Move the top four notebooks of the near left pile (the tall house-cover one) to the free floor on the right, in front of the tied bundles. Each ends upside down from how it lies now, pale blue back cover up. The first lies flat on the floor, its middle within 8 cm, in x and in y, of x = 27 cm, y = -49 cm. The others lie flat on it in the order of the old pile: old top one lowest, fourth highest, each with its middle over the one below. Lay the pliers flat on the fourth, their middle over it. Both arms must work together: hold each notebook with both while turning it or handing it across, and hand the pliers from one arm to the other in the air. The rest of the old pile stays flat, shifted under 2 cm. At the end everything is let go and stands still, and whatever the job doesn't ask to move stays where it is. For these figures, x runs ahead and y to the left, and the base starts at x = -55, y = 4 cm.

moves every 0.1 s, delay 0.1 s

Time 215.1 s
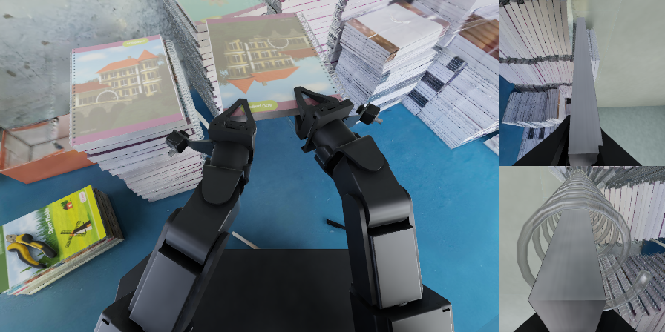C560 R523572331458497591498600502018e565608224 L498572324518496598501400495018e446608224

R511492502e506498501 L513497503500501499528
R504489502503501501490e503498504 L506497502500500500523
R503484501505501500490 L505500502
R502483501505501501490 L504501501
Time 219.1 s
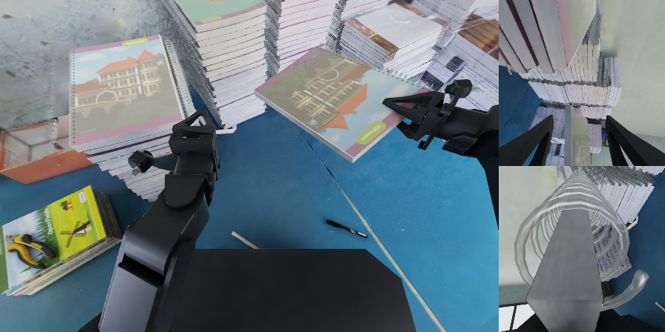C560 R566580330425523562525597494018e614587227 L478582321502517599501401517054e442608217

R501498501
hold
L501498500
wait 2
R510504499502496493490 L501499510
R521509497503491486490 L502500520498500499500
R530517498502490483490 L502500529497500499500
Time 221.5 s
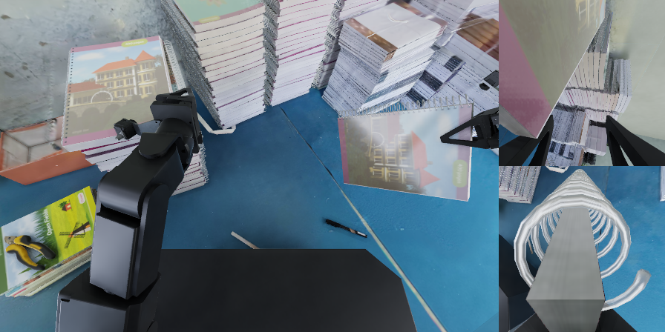C560 R611602325448581527577532555018e637556237 L469582335506526596501403526054e437607231

R536514497502493483490 L466496496501496501500
R534516497502496485490 L466495497501496502500
R529515497503496486490 L467496496501496502500
R524514496506497487490 L468495495501496501500
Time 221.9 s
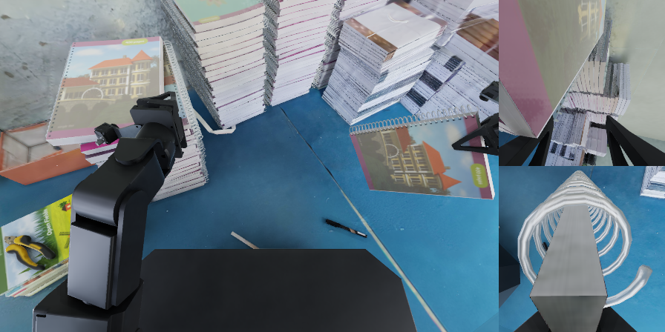C560 R622607324464590526574511567017e639552238 L461582333506526596501403526055e433606227

R523512497508500488490 L470496493501496501500
R517513493509501489490 L475496487501496501500
R511516490509501489490 L479497481501496501500
R504515491512502491490 L483497477500497501500
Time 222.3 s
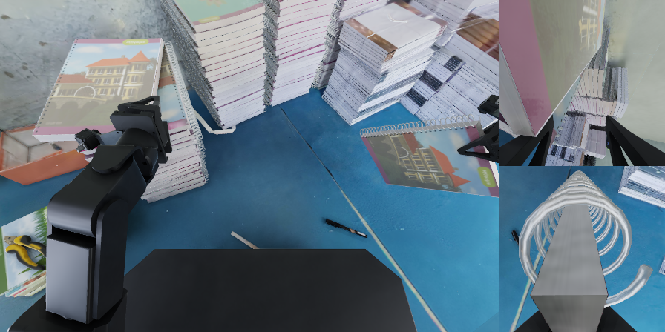C560 R629612324479590537572489568017e639554233 L454582329505525597501403525055e429605221

R500513493514503492490 L487497476
R494513493515503493490 L486495478502499500500
R489515492516503493490 L484496479503500500500
R488516493515503493490 L478500482503502500509
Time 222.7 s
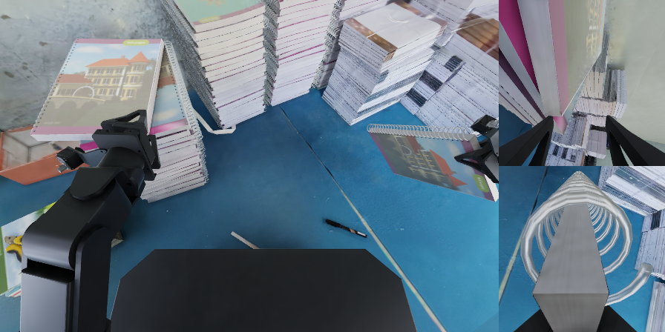C560 R631618323492582556572466560017e637558223 L450582320503525597502403525055e426603210

R488516495514502493490 L475501485504503500509e488486466
R489516499513501492490 L469505486503502500505e489485467
R490515500511500491490 L467509487502501500500
R489517501509498489490 L466511488502501500500
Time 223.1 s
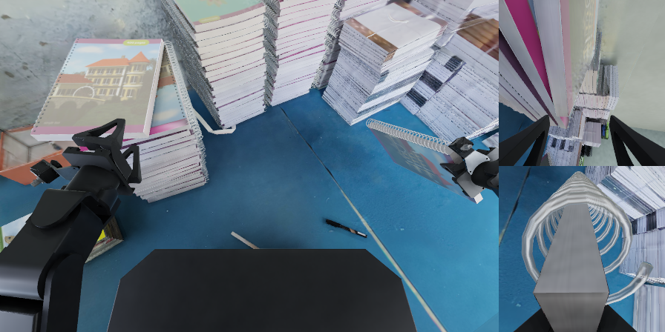C560 R627624323502570571568447550017e632567216 L442582313510518598502402518063e421598197

R487521501508497488490 L467511488502502500500
R485523503506496488490 L466512488502502500500
R487525504504496488490 L465511488502502500500
R492524508504496487490 L465511488502502499500
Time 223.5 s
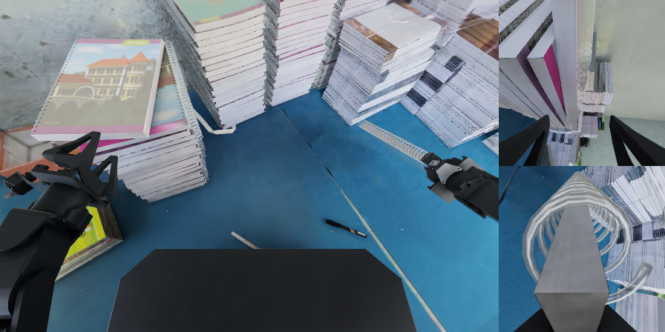C560 R622633325509562578554432549017e627573216 L432584309517511598502401511063e416591187

R494519513505496486490 L465511488502502500500e505493484
R492517514506496485490 L464511491502501500500e508497489
R491518513506495486490 L464509493503499499500
R489521510504495487490 L469511497501500498518
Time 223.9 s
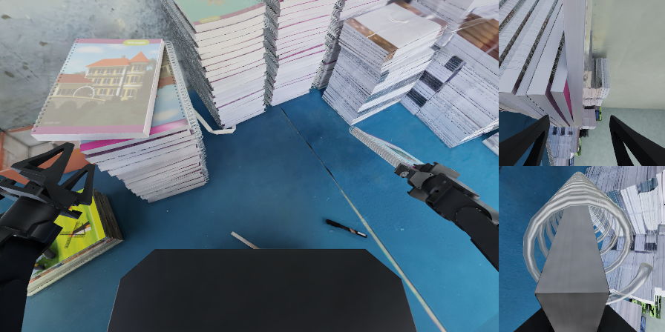C560 R619641329515556582535420548017e623579222 L422586305524506597503400505063e415588182

R490522510504495485490 L470510501501500499517
R491520511505495485490 L470505510502500500510e502509515
R490519512505495486490 L471502516502500500500e504513522
R494510507504497491490 L479496515503497499500
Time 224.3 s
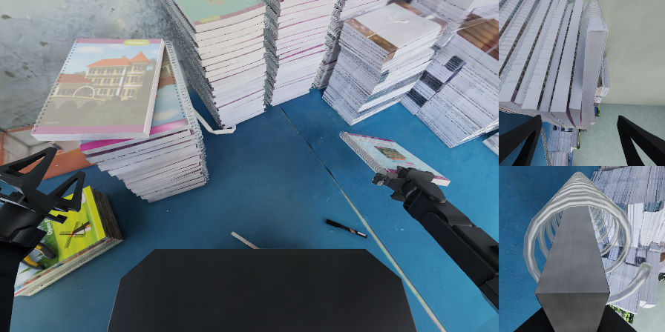C560 R615651333519549585515413547017e618584228 L413589306528505596502400504079e414588183

R495510506503497492490 L483500511502498499500
R496508506504496490490 L484500510
R493509509504497491490 L481499513e506511518
R492504506504497494490 L486495509502499500500e509511516
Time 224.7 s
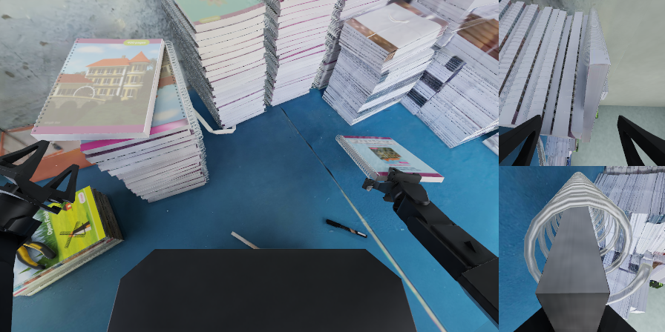C560 R613656335521546586502411546017e614587232 L408591309529504596501400503079e414591188

R495499503503498498490 L487494509504498499500
R499495502503499498490 L491501506
R500492503504499498490 L489501507
R500492503504499498490 L490497507e507508513
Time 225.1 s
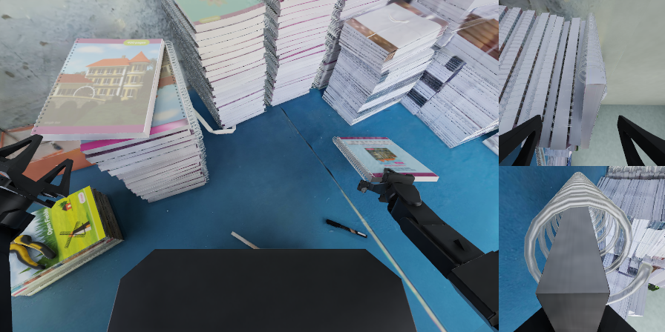C560 R612659336521545587500411546017e612589234 L405590312529502596501400502079e415593192

R499492503504499498490 L490496508502500500500e509509514
R498494502 L489495509503498499500
R499496501 L491500506
R498496501 L494500503
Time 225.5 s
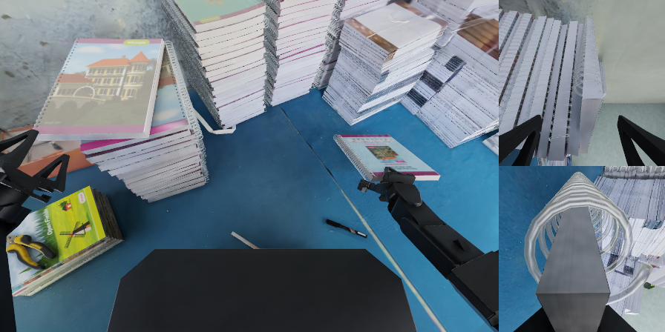C560 R612658336521543588499410544017e612589234 L402590314530501595502400501079e415594196

R499497501 L496498502
R499498501 L496496502
R500498500 L496496502
R500498500 L497496502
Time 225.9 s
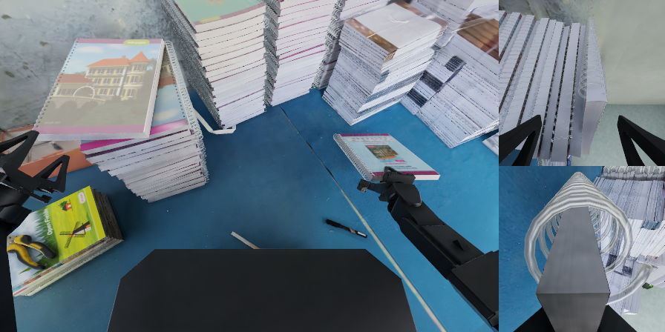C560 R612657336521542588498410543017e612589235 L402590314529501596502400501079e415595196

L499499502
L499500501
hold
L499498500
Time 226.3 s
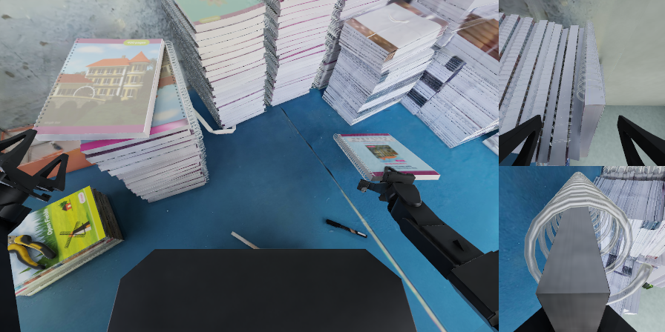C560 R612657336521542588498410543017e612589235 L401590315528500596501400500079e416595197

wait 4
R500507500 L503498508
R500515500 L505497517
R501525499 L508496523
R501530496497501500490 L511498523500502500500
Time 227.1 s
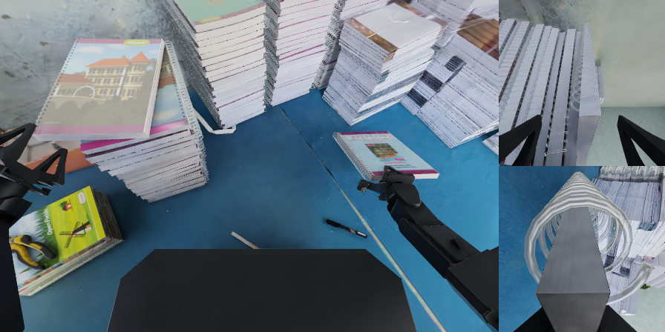C560 R612658337520540590498409541017e610589236 L401588319527500596501400499079e416596200

R501530495497501500490 L510498522
R501529496497501500490 L509499522e501504522
R504527496494502502540 L507499514500502500460e502503515
R505526494491503503540 L504498506500502499460
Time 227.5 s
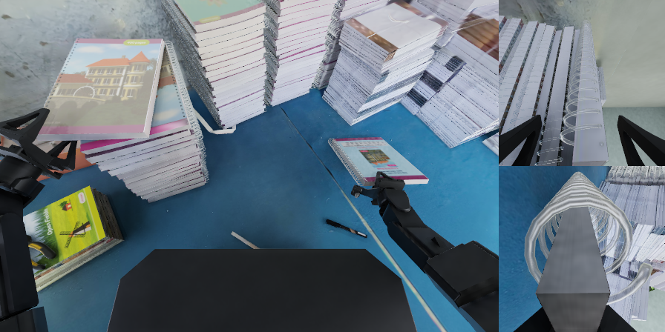C560 R610667337518541590498409542020e605592241 L403587327528500596502400499073e416598208

R506530489489503504540 L504504500499501499460
R504534485488503505526 L504503500499501499460
R503537483487503505511 L504503499499501499471
R503536483487503505500 L504504499498501499481
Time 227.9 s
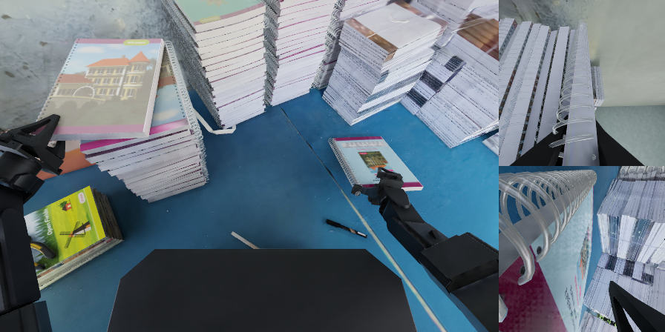C560 R612673338517548586504413549068e603592246 L403587328528498596502400498020e416599209

R503536482486503505500 L504504499498501499481
R503534482487502504500 L504503500499501499481
R502530478489502504500 L504489500500501499490
R503527474490503503500 L504475500502501499490
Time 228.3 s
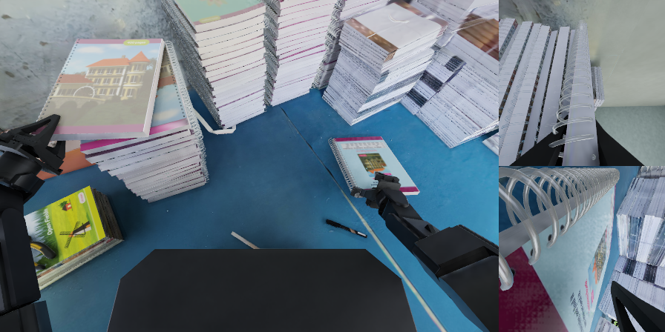C560 R613681336515558580509419557070e601592250 L403586328528499596501400498020e416599209

R500523466492502502500 L503462499505501500490
R500520459493501502500 L502453497507501500490
R498519454493500502500 L503444491508501501490
R501518454493501501500 L505437485509501503490e503501503
